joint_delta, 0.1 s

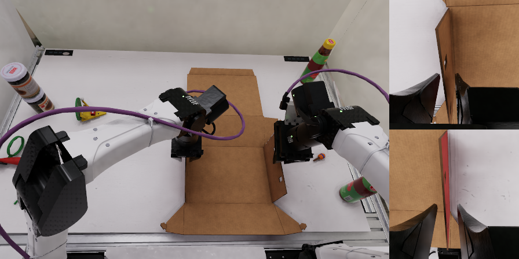R joints 8 80 60 -52 -1 10, 262 -260 102, 29 5 -96, -2 -100 -6, 29. L joints -49 118 100 -63 -11 -46, 275 2 83, 25 1 -97, -3 -100 -2, 25. Camera -1 5 702, 51 -4 -86, -2 -100 4

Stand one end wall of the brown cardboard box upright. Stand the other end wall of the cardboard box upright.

R497517492518502494501 L503493498504501501499
